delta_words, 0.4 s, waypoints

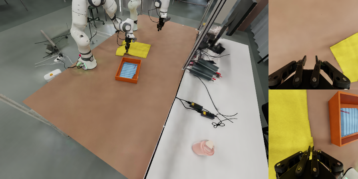R -53 834 1187, -10 94 -33, -26 -34 -90, 11. L 383 705 1526, 0 100 0, -73 0 -68, 40. Camera 877, 4 81 58, 100 -5 0

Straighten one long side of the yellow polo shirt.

R right 12 up 42 away 32 tipnear 21 tipleft 6 close 11 L right 0 close 1
